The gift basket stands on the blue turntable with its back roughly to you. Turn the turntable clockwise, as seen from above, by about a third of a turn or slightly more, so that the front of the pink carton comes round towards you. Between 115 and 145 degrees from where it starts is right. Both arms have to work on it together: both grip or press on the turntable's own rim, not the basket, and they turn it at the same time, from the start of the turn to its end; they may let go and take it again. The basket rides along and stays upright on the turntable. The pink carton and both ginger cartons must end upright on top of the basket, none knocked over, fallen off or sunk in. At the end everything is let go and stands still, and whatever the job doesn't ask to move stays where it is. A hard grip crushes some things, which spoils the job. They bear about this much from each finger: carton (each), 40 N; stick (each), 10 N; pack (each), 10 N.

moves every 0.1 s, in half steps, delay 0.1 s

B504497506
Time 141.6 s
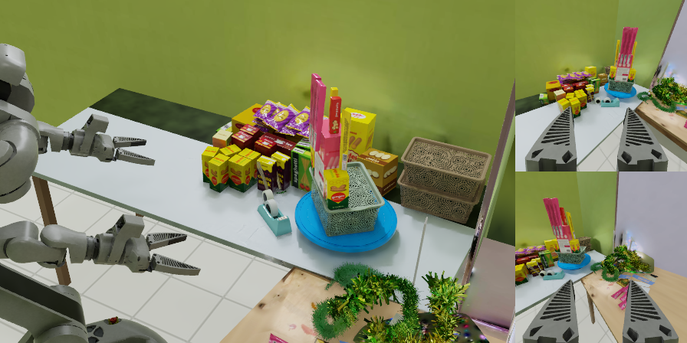C534 R463763544587537532534503406119e306712507 L418764664588536531535497406119e265709608 E500536

B508495506
B513492506
B516490507
B518489508
B519488508
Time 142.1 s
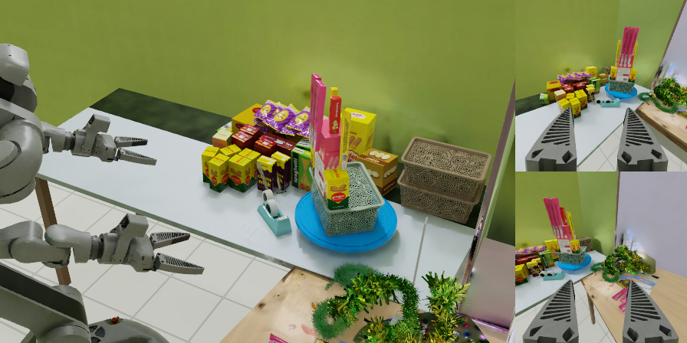C534 R466763545587537533535503406119e309712506 L420764664588536532536497407119e267709607 E500536

B519488508
B519487508
B519487508
B518487508
B518487508
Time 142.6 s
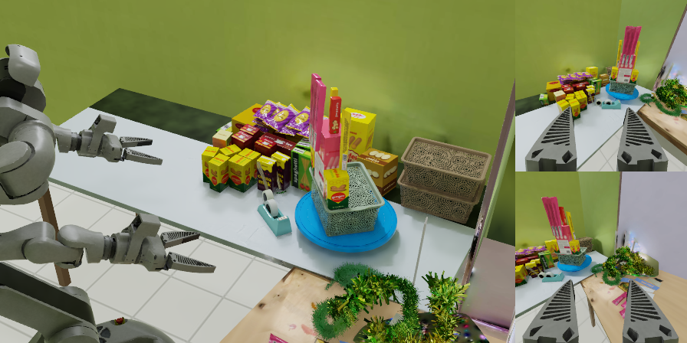C534 R473763546586537535537503407119e316712504 L424764664587536534538497407119e273709604 E500536

B518488508
B519488508
B519488509
B519487508
B519487508
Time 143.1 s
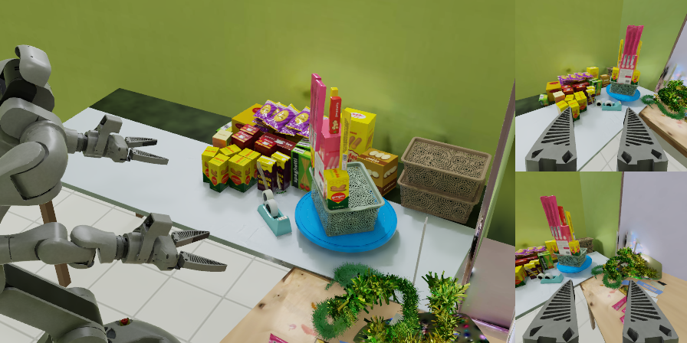C534 R479763547585537537539503408119e324712502 L428764665586536536539497408119e278709601 E500536

B519487508
B519487508
B518487508
B518487508
B518488508
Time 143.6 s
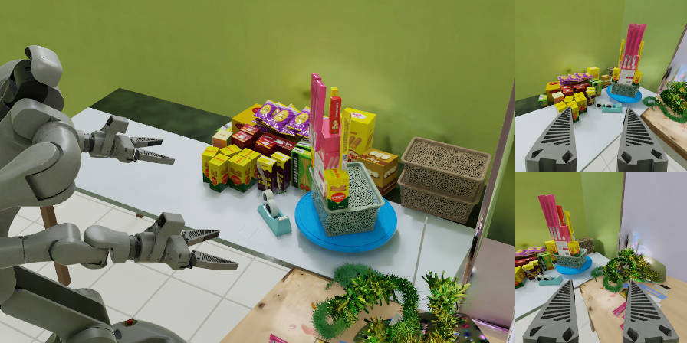C534 R486763549584537539541503409119e331712501 L432764665585536538541497409119e284709599 E500536

B519488508
B519488508
B519487508
B519487508
B518487508
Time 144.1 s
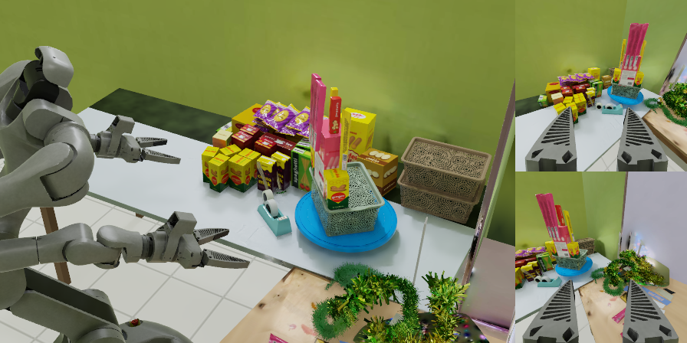C534 R493763550584537540542503409119e339712499 L437764665585536539543497410119e290709596 E500536

B518487508
B518487508
B518487509
B519488508
B519488508
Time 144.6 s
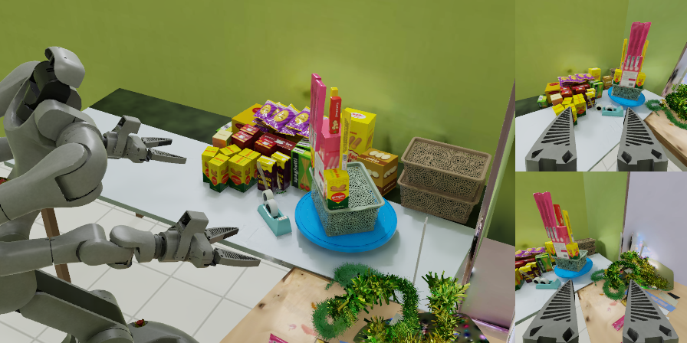C534 R499763552583537542544503410119e347712498 L441764666584536541545497411119e295709594 E500536

B519488508
B519487508
B518487508
B518487508
B518487508
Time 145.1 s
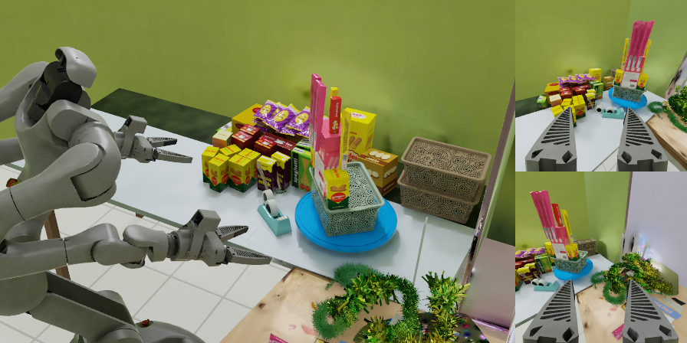C534 R506763554582537544546503411119e354712496 L445764666583536543547497412119e301709591 E500536

B518487508
B519487508
B519487508
B519488508
B518488508
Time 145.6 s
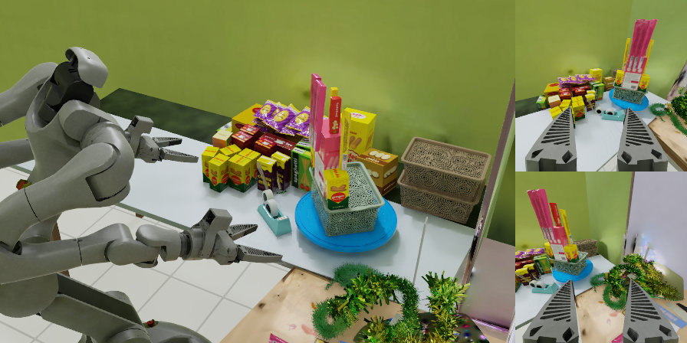C534 R512763555581537545548503412119e362712495 L450764667582536544549497413119e307709589 E500536

B518488508
B518487508
B518487508
B519487508
B519487508
